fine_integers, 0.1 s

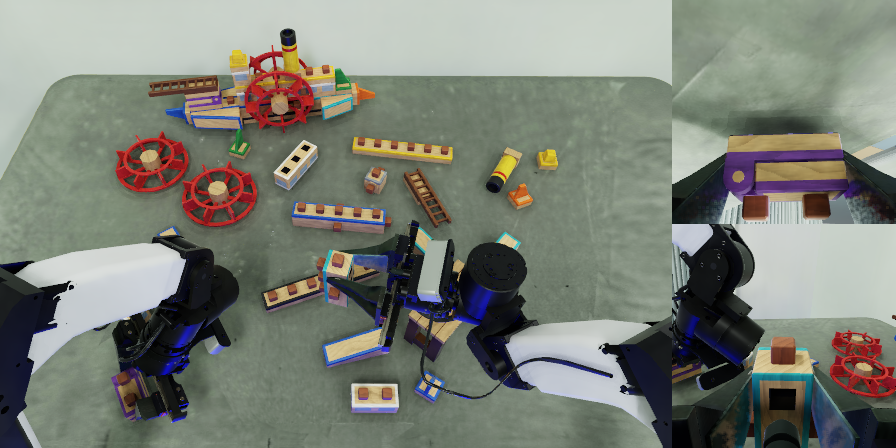R 301 -11 174, 27 96 -2, 96 -27 5, 31. L 189 271 24, -30 52 -80, -85 -52 -1, 63. Camera -7 -8 715, 57 0 -82, 1 -100 0
30121,-1083,17436,-14000,-11228,-14360,3131,18912,27115,2447,-23670,13237,7804,6322

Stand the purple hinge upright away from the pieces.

30121,-1083,17431,-14020,-11215,-14373,0,18829,27317,1375,-23585,13291,8022,2253
